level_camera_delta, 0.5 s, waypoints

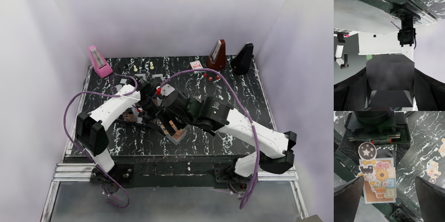R 8 653 321, -44 75 49, 73 -2 69, 83. L -19 735 320, 50 75 -43, 68 -4 73, 62. Camera 956, -3 88 48, 100 3 0

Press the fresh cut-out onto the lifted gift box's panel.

R522506517500508498499 L500500500500500500496
